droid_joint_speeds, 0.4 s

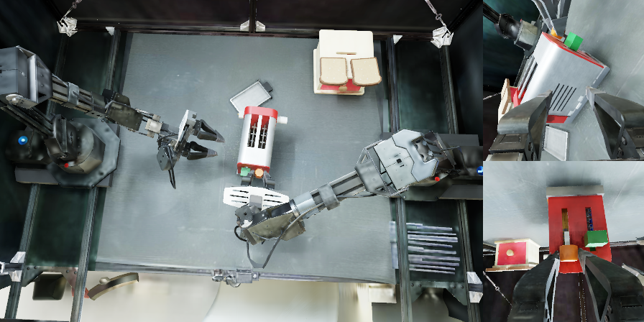R joints 25 34 -16 -36 95 -52, -63 -30 118, 69 -6 -72, 11 99 2, 21. L joints 13 1 64 32 -47 44, 8 81 113, -20 -92 -34, -47 40 -79, 41. Camera -277 1 1035, 26 2 -97, 4 -100 -1

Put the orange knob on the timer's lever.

[0.00, 0.00, -0.01, 0.00, 0.01, 0.00, 1.00, 0.00, 0.00, 0.00, 0.00, 0.00, 0.00, 0.30]
